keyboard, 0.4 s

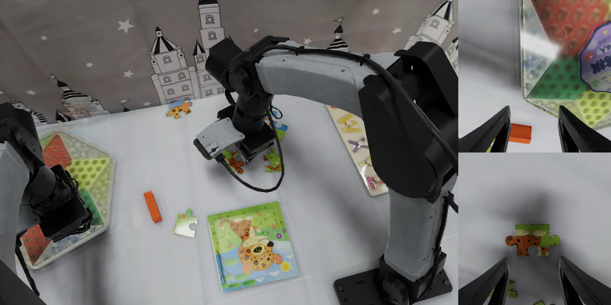R 20 649 326, -15 98 -12, -60 1 80, 53. L -265 603 175, 1 100 -1, -58 2 81, 50. Camera 684, 0 90 44, 100 0 0

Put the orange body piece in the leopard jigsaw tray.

R> d1 f10 s1
